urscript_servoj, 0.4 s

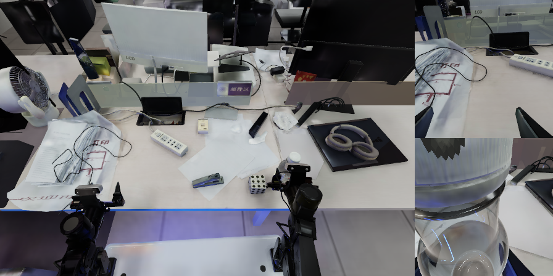R joints -21 33 8 8 -14 -3, 270 -361 123, 95 -11 -30, -12 -99 -2, 61. L joints 4 2 1 -5 1 5, 245 311 132, 99 4 -15, 2 -100 -8, 88. Camera -79 -62 794, 62 -1 -79, -5 -100 -2
servoj([-0.3584, 0.5711, 0.1474, 0.1369, -0.2492, -0.0495]) # right
rq_move(77) # right
servoj([0.0688, 0.0431, 0.0227, -0.0914, 0.0174, 0.0906]) # left
rq_move(0) # left

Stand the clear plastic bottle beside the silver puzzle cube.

servoj([-0.3754, 0.5561, 0.0514, 0.2312, -0.2510, -0.0595]) # right
rq_move(195) # right
